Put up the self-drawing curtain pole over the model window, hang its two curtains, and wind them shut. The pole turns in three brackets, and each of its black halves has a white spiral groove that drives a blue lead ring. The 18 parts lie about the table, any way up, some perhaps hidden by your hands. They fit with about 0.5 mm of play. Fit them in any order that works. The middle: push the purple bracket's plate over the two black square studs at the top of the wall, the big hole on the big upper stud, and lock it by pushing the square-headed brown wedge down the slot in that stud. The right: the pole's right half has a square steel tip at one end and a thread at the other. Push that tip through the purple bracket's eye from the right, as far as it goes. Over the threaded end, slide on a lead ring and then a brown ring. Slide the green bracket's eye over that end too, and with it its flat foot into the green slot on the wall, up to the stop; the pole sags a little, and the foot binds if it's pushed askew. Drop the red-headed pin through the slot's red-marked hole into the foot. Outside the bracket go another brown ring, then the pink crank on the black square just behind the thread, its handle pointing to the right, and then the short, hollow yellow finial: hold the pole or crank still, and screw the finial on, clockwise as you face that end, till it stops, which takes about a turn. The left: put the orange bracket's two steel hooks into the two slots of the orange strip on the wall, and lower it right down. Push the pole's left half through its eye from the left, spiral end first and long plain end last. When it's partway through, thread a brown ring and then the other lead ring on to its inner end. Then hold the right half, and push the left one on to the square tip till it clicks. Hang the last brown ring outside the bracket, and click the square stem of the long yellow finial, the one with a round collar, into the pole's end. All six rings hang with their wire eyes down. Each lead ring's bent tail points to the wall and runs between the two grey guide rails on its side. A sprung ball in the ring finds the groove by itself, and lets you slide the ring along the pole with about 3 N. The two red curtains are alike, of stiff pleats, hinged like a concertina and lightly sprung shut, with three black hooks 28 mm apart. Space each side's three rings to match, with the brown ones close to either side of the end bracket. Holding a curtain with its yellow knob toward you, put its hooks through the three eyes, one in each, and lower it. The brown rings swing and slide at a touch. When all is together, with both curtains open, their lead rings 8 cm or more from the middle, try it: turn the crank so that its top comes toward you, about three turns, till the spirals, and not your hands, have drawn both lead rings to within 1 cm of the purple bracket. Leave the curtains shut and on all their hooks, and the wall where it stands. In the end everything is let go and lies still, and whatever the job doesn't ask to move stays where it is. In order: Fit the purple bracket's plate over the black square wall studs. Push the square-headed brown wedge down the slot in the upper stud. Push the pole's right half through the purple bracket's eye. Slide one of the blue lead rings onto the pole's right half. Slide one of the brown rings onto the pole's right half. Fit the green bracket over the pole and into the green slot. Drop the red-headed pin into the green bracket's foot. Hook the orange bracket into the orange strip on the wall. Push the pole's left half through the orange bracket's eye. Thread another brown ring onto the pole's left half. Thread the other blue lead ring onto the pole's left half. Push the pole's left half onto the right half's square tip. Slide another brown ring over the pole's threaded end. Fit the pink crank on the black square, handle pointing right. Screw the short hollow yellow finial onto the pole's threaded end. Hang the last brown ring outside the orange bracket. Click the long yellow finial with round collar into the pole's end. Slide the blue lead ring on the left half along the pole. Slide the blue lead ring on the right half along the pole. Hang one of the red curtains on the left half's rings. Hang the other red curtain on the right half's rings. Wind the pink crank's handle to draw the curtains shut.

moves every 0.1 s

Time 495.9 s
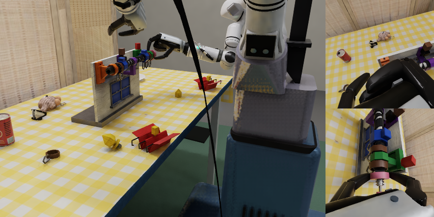C521 R489544533428553455432434530031e578505559 L467516457433565536558515580032e501435392

R499500496
R499500498
hold
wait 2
R499500499500500499514
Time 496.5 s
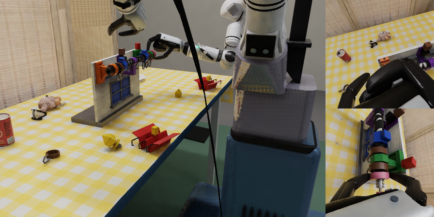C521 R489544532429554455431434531031e577505559 L467516457433565536558515580032e501435392

R499500500500500499507
hold
hold
hold
hold
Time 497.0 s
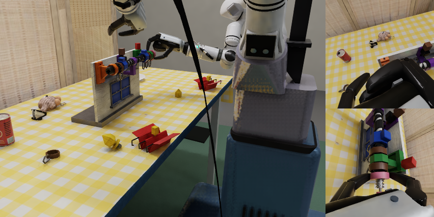C521 R489544532429554455431435531031e577505560 L467516457433565536558515580032e501435392

R501499500500500500516
R502499501500500500516
R501499501500500500508
hold
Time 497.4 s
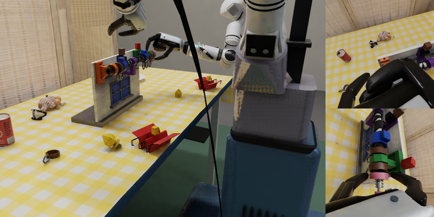C521 R489544532429554454431435531041e578504560 L467516457433565536558515580032e501435392

R505497503
R510494506
R518489512
R523484515
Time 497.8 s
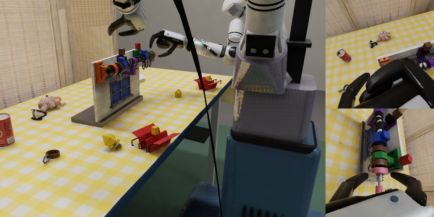C521 R494540535429554454430435531041e580501563 L467516457433565536558515580032e501435392

R515489510
R505497503
hold
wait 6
R507506503508501499500
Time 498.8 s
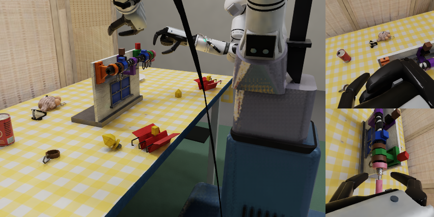C521 R497539537429555456430434529041e582499565 L467516457433565536558515580032e501435392

R513513505516501498500
R514516503518500497500
R513516502518500496500
R512516500517500496500
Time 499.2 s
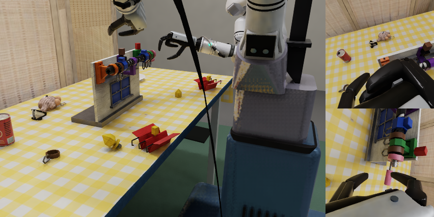C521 R502545539432568474427432512041e584500564 L467516457433565536558515580032e501435392

R511517498517499497500
R509517496517498497500e508507498
R508517495517499496500e508507498
R507518495517498496500
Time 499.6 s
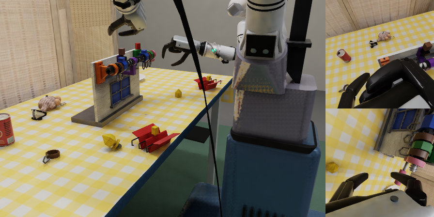C521 R506552538436576492424435493041e586502564 L467516457433565536558515580032e501435392

R507518494517497496500
R508519495517496496500
R508518494517496497500
R508517495518495497500
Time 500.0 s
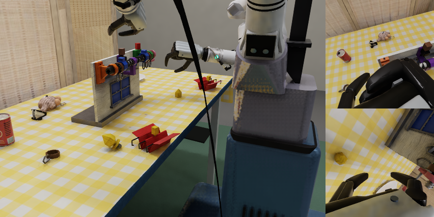C521 R510560536440579511422444472041e586504562 L467516457433565536558515580032e501435392

R508517495516495496500
R508517497517495496500e505502500
R507517496517494496500e505502500
R508516498517494496496
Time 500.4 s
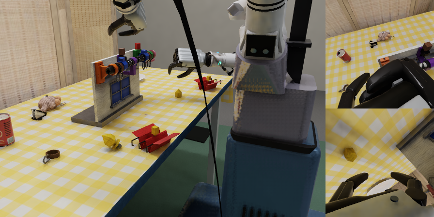C521 R513566535442577526422458454041e587505562 L467516457433565536558515580032e501435392

R508515499517494497500
R508515500517494497500
R508515499517494497500
R508515499517494496500
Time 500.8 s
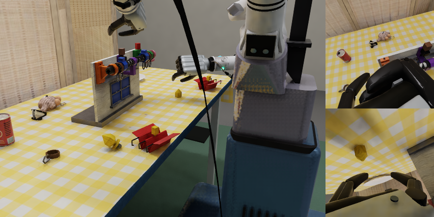C521 R516572536443571541425475439041e587505562 L467516457433565536558515580032e501435392

R508515499517494496500
R509515500517494497500
R509515501517494497500e505500501
R508514500515494497500e506500501
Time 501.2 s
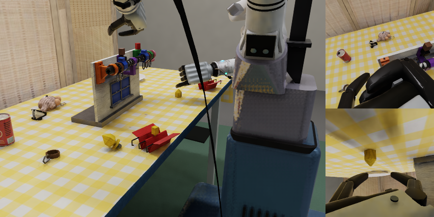C521 R520578536441561553430495429041e587505562 L467516457433565536558515580032e501435392

R506511502513496497500
R505508504511497498500
R504506502505498498500
R503505502505498498500
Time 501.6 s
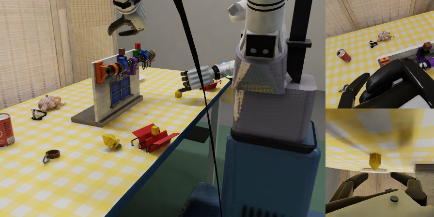C521 R522581536440555558433506426041e587505562 L467516457433565536558515580032e501435392

R503505502507498499500
R504507502508497499500
R504508501508497498500
R504507500506498498500
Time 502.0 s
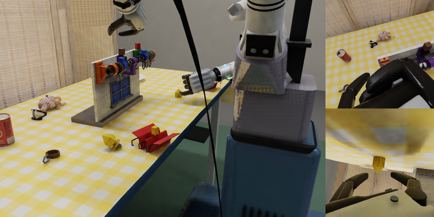C521 R523583537439549562436516424041e587505562 L467516457433565536558515580032e501435392

R502503500
hold
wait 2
R495505505500497500500
R490508511500493500500
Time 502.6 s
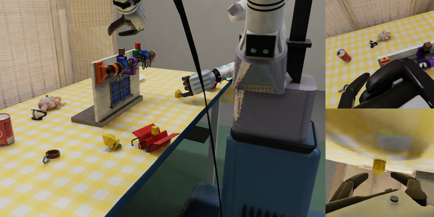C521 R523585539438550560439517423041e586505562 L467516457433565536558515580032e501435392

R488508512501492500500
R488507511501493501500
R490505507501496501500
R492503504
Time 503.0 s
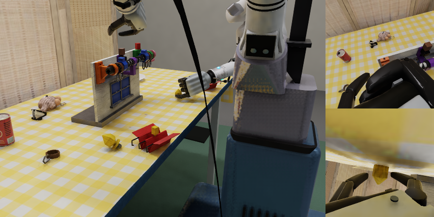C521 R519588543433549556445517419041e584506561 L467516457433565536558515580032e501435392

R495503501500499500489
R496502501500499500489
R497501500500500500466
R499501499500500500470
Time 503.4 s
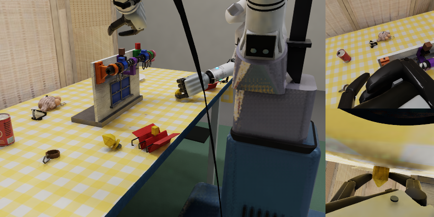C521 R517588544433549556445518418028e583507560 L467516457433565536558515580032e501435392

R499501498499500500477
R499501499499500500477
R500500499500500500477
R500497499
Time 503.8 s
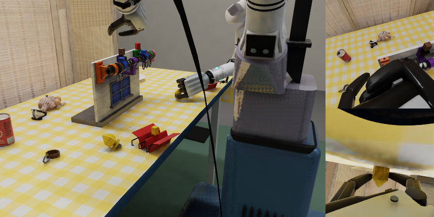C521 R517588544433549556445517418028e583506560 L467516457433565536558515580032e501435392

R500494499
R499485501
R499479501
R498476502
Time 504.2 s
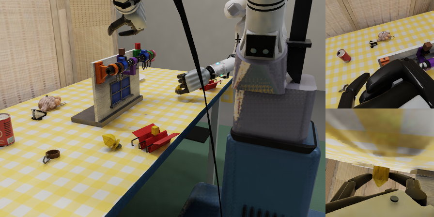C521 R518582543433549556445517418028e582501563 L467516457433565536558515580032e501435392

R498476501
R498485501
R499495501e505496503
Re505500502
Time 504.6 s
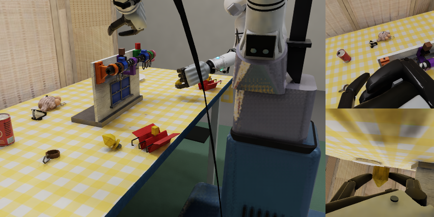C521 R517577544433549556445517418028e582496566 L467516457433565536558515580032e501435392

hold
hold
hold
R495493500492501502490
R491487499484503504490
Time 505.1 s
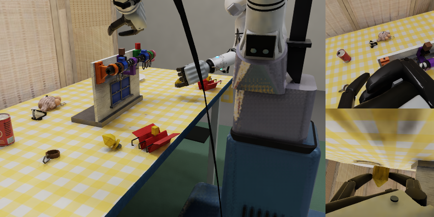C521 R516576544434554552443510418028e583496566 L467516457433565536558515580032e501435392

R488483499483504506490
R489483498483504506490
R490483499483504506490
R490483499483503505490
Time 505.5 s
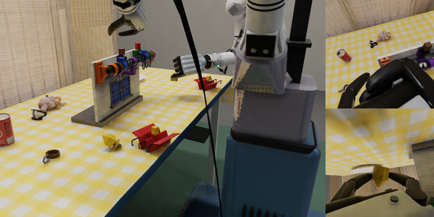C521 R512569543433561541439484423027e584499565 L467516457433565536558515580032e501435392

R490483499483503505490
R490482499483503506490
R491483500482504506490
R490483501482504506490
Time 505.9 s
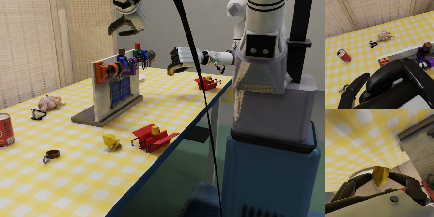C521 R509563543430566527437460433027e585503563 L467516457433565536558515580032e501435392

R490483501483503505490
R491483501483503505490e507508496
R491484502483503506490e508510495
R491484502483503506490
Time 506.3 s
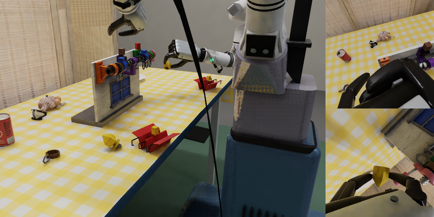C521 R505556543426566512438441448027e587506561 L467516457433565536558515580032e501435392

R491484502482503506490
R492484502482503505490
R492485502483503505490
R491486503482503506490
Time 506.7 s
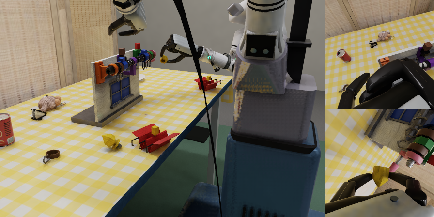C521 R501550544422562497442425469027e587510559 L467516457433565536558515580032e501435392

R491487503482504506490
R491487503483504505490
R490489503482503505490
R488491503482503505490
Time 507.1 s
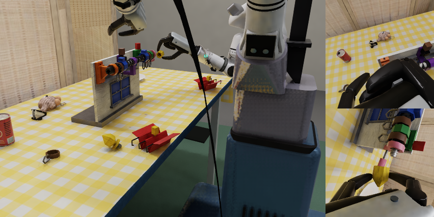C521 R498546545417554485446416493027e586514555 L467516457433565536558515580032e501435392

R490494499489502504490
R493497495495501502490
R494498494496500501490
R494498494496500501490
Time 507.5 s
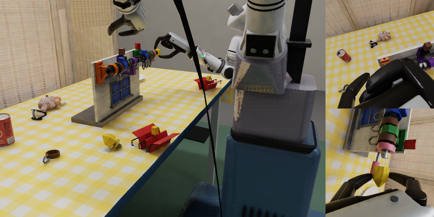C521 R495544544416550482449414501027e585516553 L467516457433565536558515580032e501435392

R495499494496501501490
R496500494497501501490e502505496
R497500497
hold
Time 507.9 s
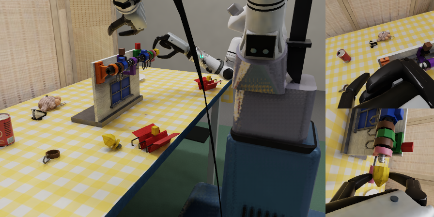C521 R493544542415549481450414504027e585517552 L467516457433565536558515580032e501436391

hold
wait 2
L499503500502497493500
L499505500505493486500
L498506501506491485500
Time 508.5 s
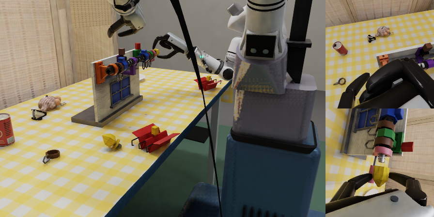C521 R493544543415549481450414504027e585517552 L466517457439572535554505584032e499438391

L499506501506492484500
L499506500506492484500
L498506500506492485500
L498506500506492484500
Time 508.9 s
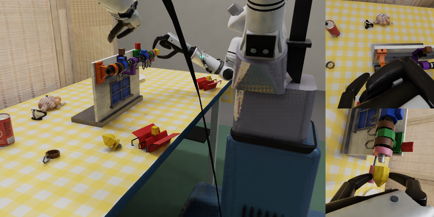C521 R493544543415549481450414504027e585517552 L466520457454582535542486590032e497443390

L498506500507492484500
L498506500507492484500
L498507500506492484500
L497506500506492484500
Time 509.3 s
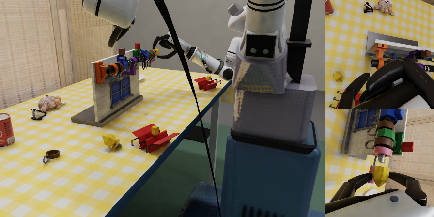C521 R493544543415549481450414504027e585517552 L465522456470588538526469592033e495448389

L497506499506492484500
L497506499506492485500
L498507499506492484500
L498507499507492484500
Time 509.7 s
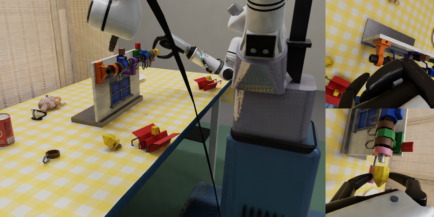C521 R493544543415549481450414504027e585517552 L464525456487589543506457590033e494453388

L497507499507492485500
L497507499507492484500
L497507499506492484500
L497507498506492484500
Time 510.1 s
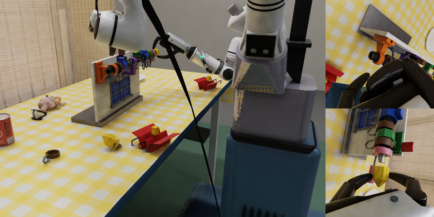C521 R493544543415549481450414504027e585517552 L463527456502586551485450585033e493458386

L497508498507492484500
L497509498507492484500
L497508498506492484500
L497508498506492484500
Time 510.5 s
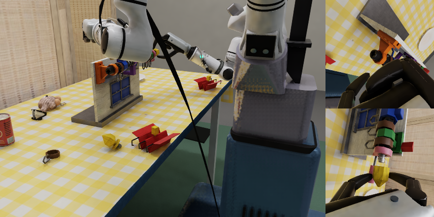C521 R493544543415549481450414504027e585517552 L462530455516578560463448577033e492463384

L497508498507493484500
L498509498507493484500
L497509497506492484500
L497510497507492484500
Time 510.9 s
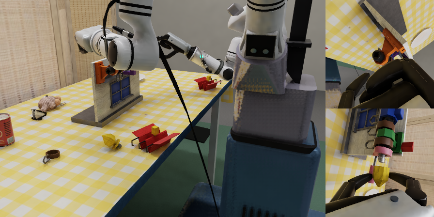C521 R493544543415549481450414504027e585517552 L460533454527566570444452567033e492467383

L497510497507492484500
L497510497507492484500
L497509498507493484500
L498510498507493484500
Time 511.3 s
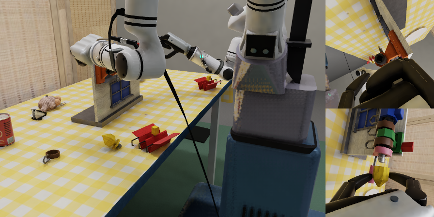C521 R493544543415549481450414504027e585517552 L459536453533551580426461555033e493471381

L497510497507492484500e504510492
L497510497506493485500e504509492
L498509497506494487500
L498507498505495490500
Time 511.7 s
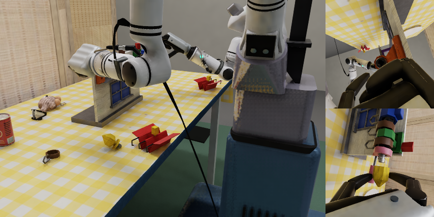C521 R493544543415549481450414504027e585517552 L458539452534537587415472545033e494475379

L498507498504495490500
L498507498505495489500
L499507498505495490500
L499505499502497495500
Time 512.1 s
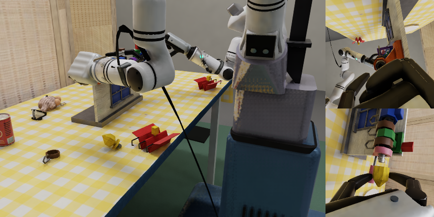C521 R493544543415549481450414504027e585517552 L457541451532527591409481538033e494477379

hold
hold
hold
L503503508
L505504514
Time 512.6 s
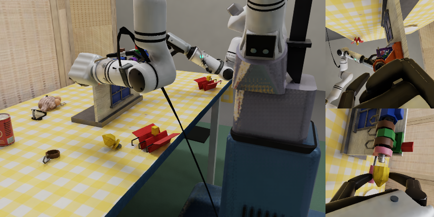C521 R493544543415549481450414504027e585517552 L458542453532527591409482537033e494477379

L505503512
L503502509
L503502509
L504502510
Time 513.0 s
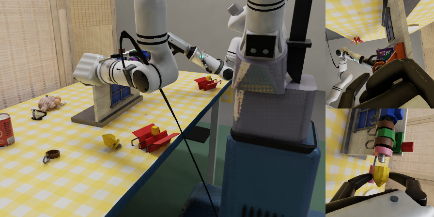C521 R493544543415549481450414504027e585517552 L459543457532526591409482537033e494479381

L503502508
L503502507
L503502507
L502502506
